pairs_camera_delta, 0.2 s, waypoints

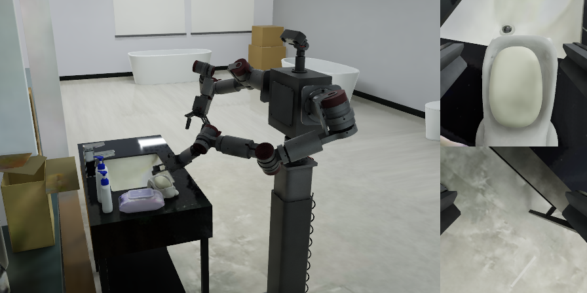R -145 -76 2341, -28 93 22, -85 -35 40, 82. L -260 114 1908, -53 32 78, 80 -11 59, 77. Camera 859, 0 -94 -34

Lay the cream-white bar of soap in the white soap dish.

R: position x=+0 y=+0 z=+0 rotation rx=-0.1 ry=+0.0 rz=+0.0 | L: position x=+3 y=-10 z=-9 rotation rx=-0.4 ry=-0.1 rz=-0.2 grip=+1
